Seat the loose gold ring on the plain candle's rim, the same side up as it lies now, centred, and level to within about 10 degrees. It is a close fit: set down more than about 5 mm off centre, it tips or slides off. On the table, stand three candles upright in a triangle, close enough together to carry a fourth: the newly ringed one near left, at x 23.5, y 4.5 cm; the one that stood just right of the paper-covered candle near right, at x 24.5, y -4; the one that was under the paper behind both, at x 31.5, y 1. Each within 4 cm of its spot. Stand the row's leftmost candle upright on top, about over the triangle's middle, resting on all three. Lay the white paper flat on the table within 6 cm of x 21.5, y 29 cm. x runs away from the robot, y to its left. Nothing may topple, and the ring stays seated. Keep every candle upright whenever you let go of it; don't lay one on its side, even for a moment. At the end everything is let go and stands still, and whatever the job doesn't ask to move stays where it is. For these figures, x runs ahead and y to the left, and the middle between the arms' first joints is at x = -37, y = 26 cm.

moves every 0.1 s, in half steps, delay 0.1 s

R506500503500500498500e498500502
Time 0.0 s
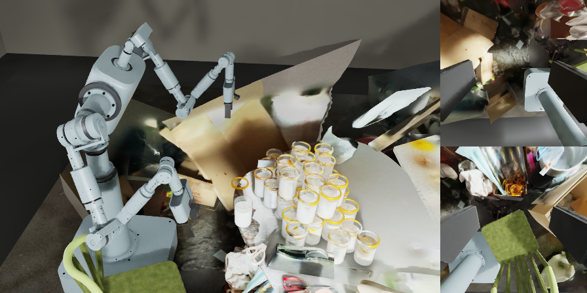C535 R474808550525597498489501401088e399799539 L511797752500600497488497401088e458785762

R522506514499498492500e495504509 L504496500
R543508528498496484500e489508515 L504496500
R559508542498494478500e486510522 L502496500
R572502553497492472500e483512526
R575496565499492468500e479512528
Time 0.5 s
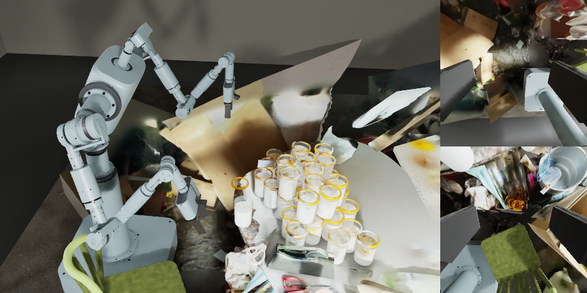C535 R487808556541591496493499400088e397800542 L511797752500600497488497401088e458785762

R576488575500490464500e475514531
R568480580501488466500e475512531
R561474584501488466500e479510530
R548468582503490468500e479510528
R535472573504490476500e482508524
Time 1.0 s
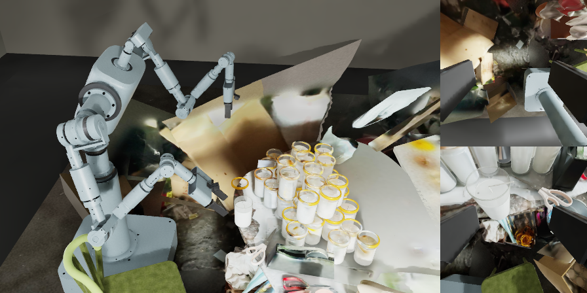C535 R508799577573568502504498400088e391803549 L511797752500600497488497401088e458785762

R524478558502492482500e488506519
R512488535503496490500e491504511
R501502514e494502505
R498508504
R496508502
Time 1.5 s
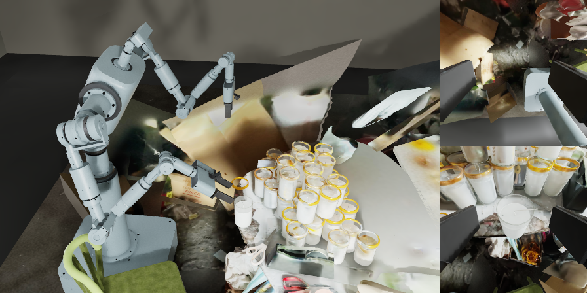C535 R512794585579561505507499400088e389804553 L511797752500600497488497401088e458785762

R498508502
R498508502
R498506502
R498506502
R498508502
R498508502
R498508502
R498506502
R496508502
R498504500
R500504500
R500504502
R498504502
R498504500
R498504500
R498504500
R498504502
R500504502
hold
R506514499
R512524499
R512528499
R514526499
R514526499
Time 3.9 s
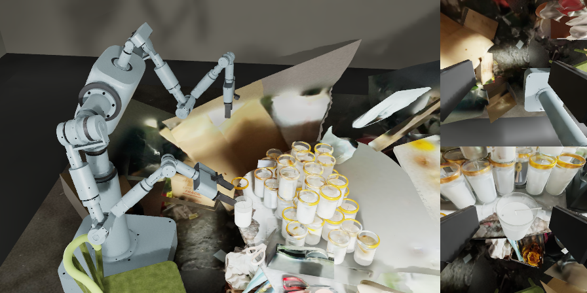C535 R514798585579561506507500400088e388804553 L511797752500600497488497401088e458785762

R514528499
R512528499
R516524500
R520522500
R520520502
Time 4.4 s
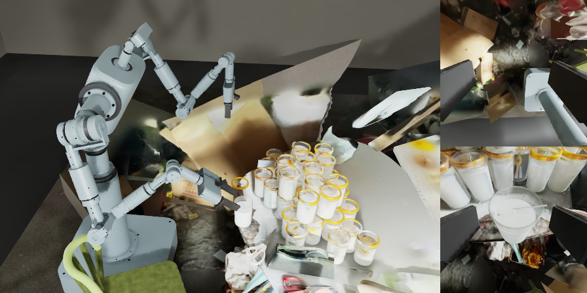C535 R518805585579561505507500400088e388804553 L511797752500600497488497401088e458785762

R518518502
R518518502
R516516502
R514516503
R512514503
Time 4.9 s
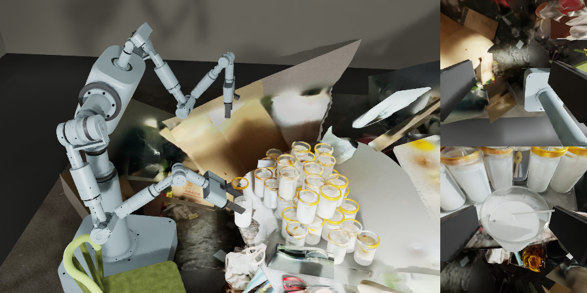C535 R524809585579561505507500400088e390804553 L511797752500600497488497401088e458785762

R510512503
R510510501
R506508501500500500476
R500504502500500500476
R498504502500500502486
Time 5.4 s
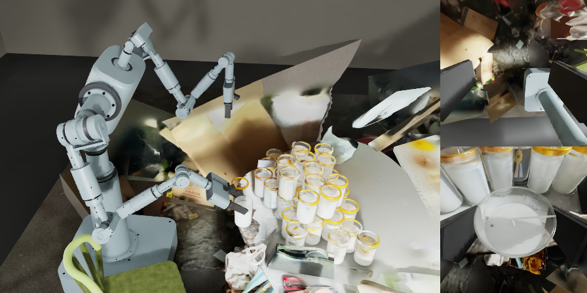C535 R526810585579561505507499400078e391804554 L511797752500600497488497401088e458785762

R500502500500500502486
R500502500500500500486
R500492504
R501480508
R503474510
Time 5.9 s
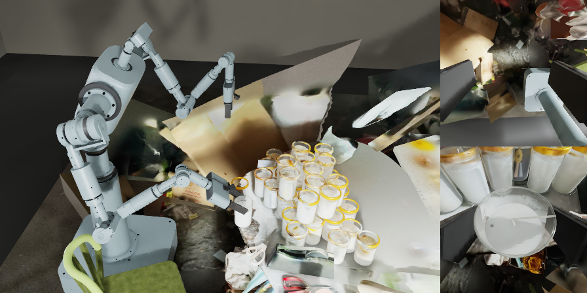C535 R526810585579562505507499400078e392804554 L511797752500600497488497401088e458785762

R505472510
R503482508
R502492504
hold
hold
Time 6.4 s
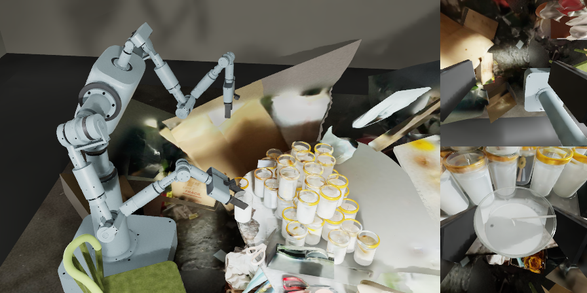C535 R526806588578562505508499400078e396804556 L511797752500600497488497401088e458785762

hold
R503502512
R508504523
R509504527
R509504527
R506502519
R505512512
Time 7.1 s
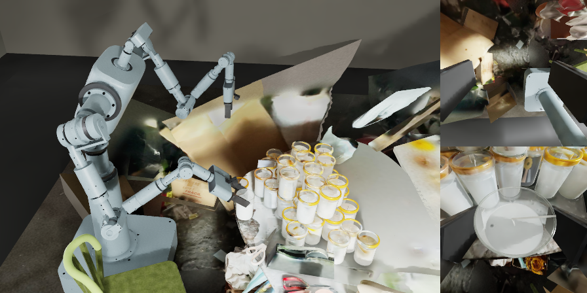C535 R528807593578562505508498400078e397804559 L511797752500600497488497401088e458785762

R505522510
R501518508
R498512502
R500512500
R500512500
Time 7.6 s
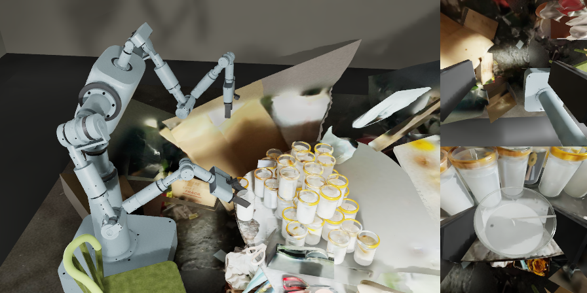C535 R529810595579562505508499400078e396804560 L511797752500600497488497401088e458785762

R500510500
R500506500500500502514
R498502502500500502510
R498500502502500500507
hold
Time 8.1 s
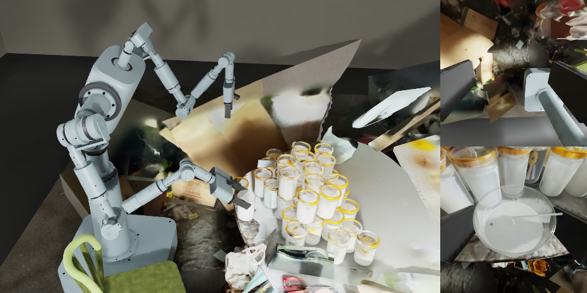C535 R529811595579561505507499400088e396804560 L511797752500600497488497401088e458785762

hold
hold
R492494499
R484484500
R482480498
R482480498
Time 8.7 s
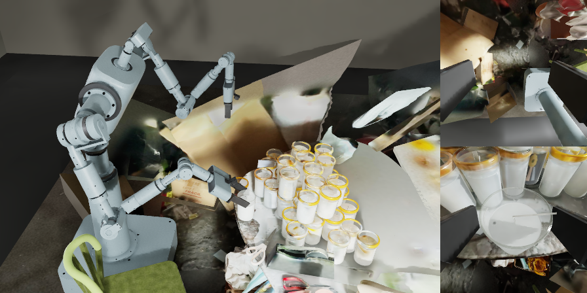C535 R527808595579561506508499400088e395804560 L511797752500600497488497401088e458785762

R482480498
R482478498
R482478498
R486482499
R494492501
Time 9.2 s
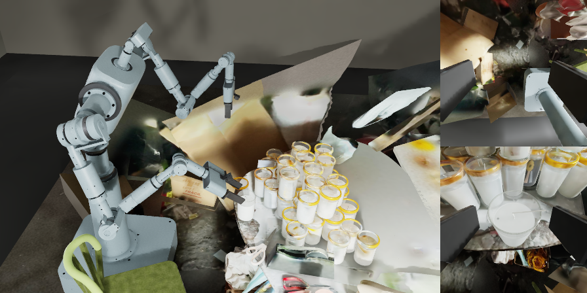C535 R522802594579561506508499400088e393805560 L511797752500600497488497401088e458785762

hold
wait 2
R467510515e469506507
R408522541498498500500e408512523
R394522547e396510527
R442512526e445502514
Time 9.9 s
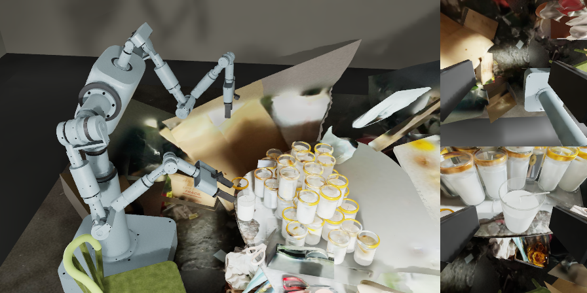C535 R511805599579561505508498400088e385806562 L511797752500600497488497401088e458785762

R486502505
hold
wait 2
R510512521502498502500e508500503
R530542575504496502500e530500519
R544570636504494502500e550500537
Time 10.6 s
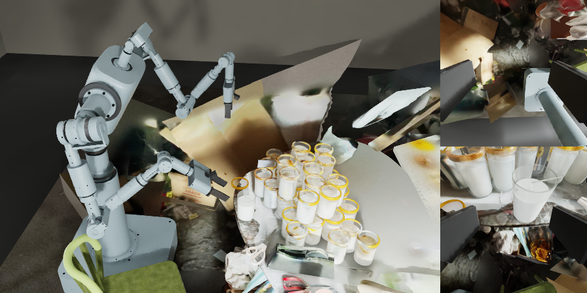C535 R509809607578562507509500400088e382806566 L511797752500600497488497401088e458785762

R543580669500490502500e563498546
R534568657496488498500e561494542
R516540603496490496500e539496526
R506516544e517498510
R501504508
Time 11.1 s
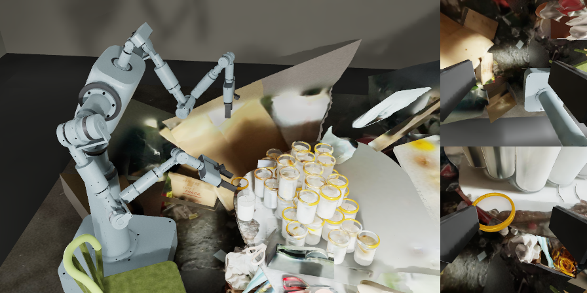C535 R516823639578561513517499401088e393805573 L511797752500600497488497401088e458785762

hold
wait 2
R512504501500500500495
R522510502500500500495
R526512501500500500491
R526512501500500500491
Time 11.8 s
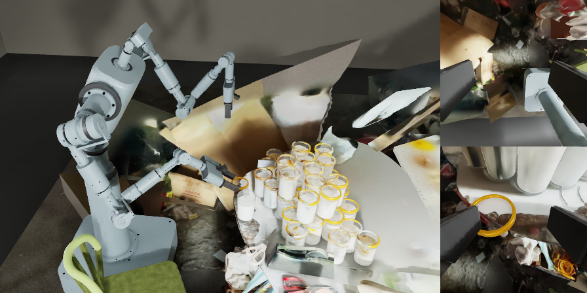C535 R519825639578561512517498401080e395805574 L511797752500600497488497401088e458785762

R526512501500500500491
R526512501500500500491
R524512502500500500491
R516506500500500500491
R512510501500500500491
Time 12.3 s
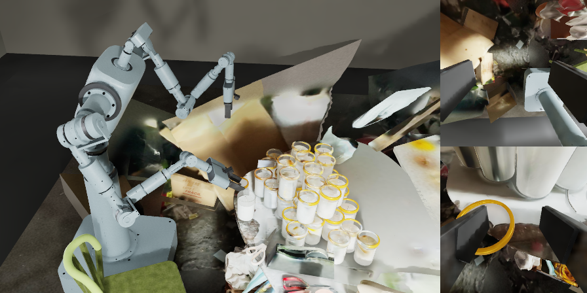C535 R526828639578561513517498401059e400804574 L511797752500600497488497401088e458785762

R514516503500500500491
R514518503500502502491
R508512501500500500491
R502508500500500500491
R500508500500500500491
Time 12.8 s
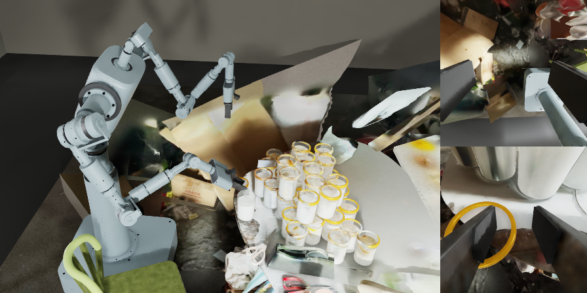C535 R528831640578561513517499401042e401804575 L511797752500600497488497401088e458785762

R500506502500500500491
R500504500500500500491
R500502500500500500491
R500500500500500500491
R500500500500500500491
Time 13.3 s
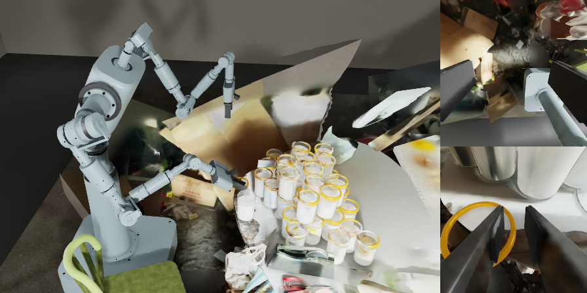C535 R529832640578561513517500401023e401804575 L511797752500600497488497401088e458785762

R500500498500500500491
R500500500500500500492
R498500500500500500494
R498500500500500500495
R500502500500500500495
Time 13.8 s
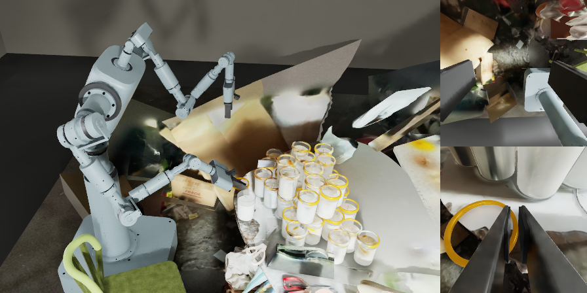C535 R529832640578561513517500401009e401804575 L511797752500600497488497401088e458785762

R500500500500500500495
R500500500500500500495
R496490500500500500505
R492478499
R490474499
R490472499
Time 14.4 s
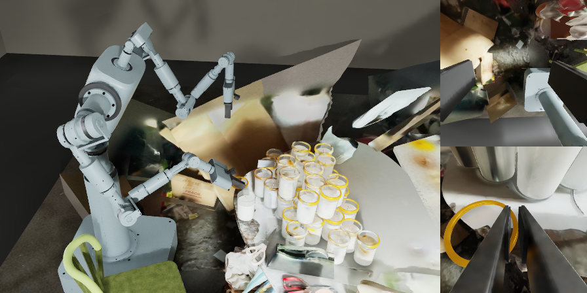C535 R527829640578561513516499401008e401804575 L511797752500600497488497401088e458785762

R492472499
R494478499
R496488498
hold
hold
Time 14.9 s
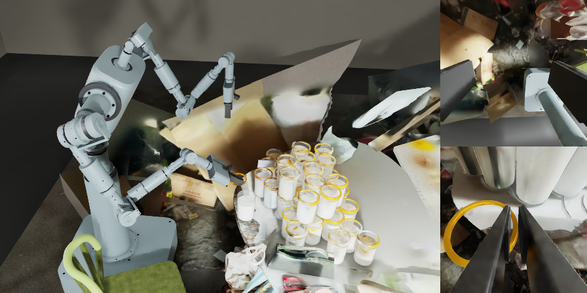C535 R526824639578561513516499401008e401804576 L511797752500600497488497401088e458785762

hold
R505464487496500500500e503498512
R507386451490502497500e510494535
R500336420487504495500e511490551
R491378429492504499500e508490541
R493450471e504496520
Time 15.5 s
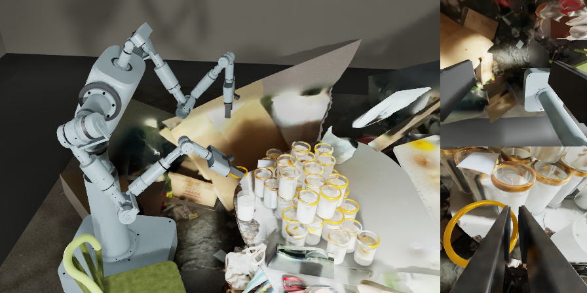C535 R525802627579561506515491401008e402803581 L511797752500600497488497401088e458785762

R500488496
hold
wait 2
R517496426486504497500e507502467
R541478287457510492500e519504406
R540464257453514491500e521500391
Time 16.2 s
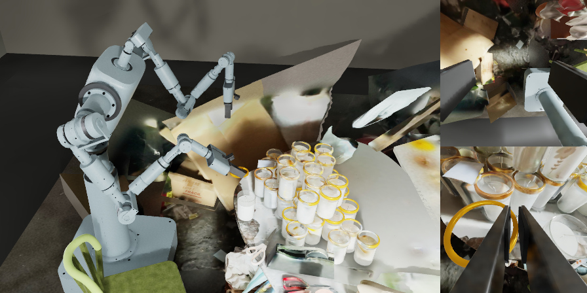C535 R527797613580560499513481403008e403802580 L511797752500600497488497401088e458785762

R517476374478508496500e510498443
R504496476
hold
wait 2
R500510502
R503522506
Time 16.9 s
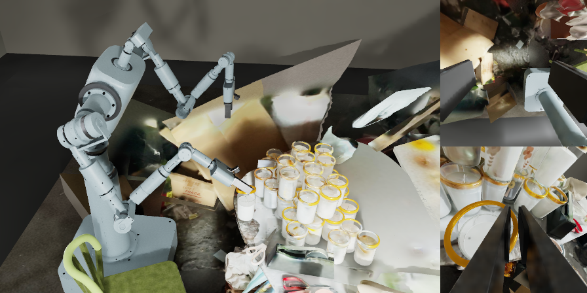C535 R531793588581556485507466406008e405802568 L511797752500600497488497401088e458785762

R500520504
R498518502
R500518500
R500514496
R499508492
